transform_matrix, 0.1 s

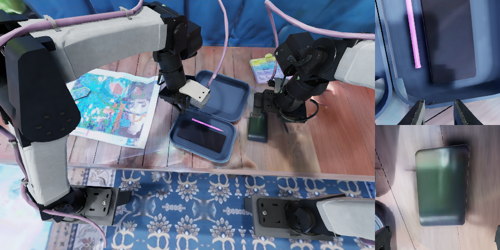R 270 -253 90, -1 -1 -100, -15 -99 1, 81. L 289 12 92, -32 -20 -93, -87 45 20, 22. Camera 59 -21 529, 36 4 -93, 5 -100 -2
right matrix: 0.988 -0.155 -0.006 0.270 -0.155 -0.988 -0.008 -0.253 -0.004 0.009 -1.000 0.090; gripper: 0.081
left matrix: -0.375 -0.870 -0.320 0.289 -0.870 0.449 -0.203 0.012 0.320 0.202 -0.925 0.092; gripper: 0.022

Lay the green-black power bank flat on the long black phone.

right matrix: 0.988 -0.155 -0.005 0.270 -0.155 -0.988 -0.008 -0.253 -0.004 0.009 -1.000 0.090; gripper: 0.082
left matrix: -0.395 -0.837 -0.379 0.295 -0.780 0.524 -0.343 0.041 0.486 0.160 -0.859 0.104; gripper: 0.023
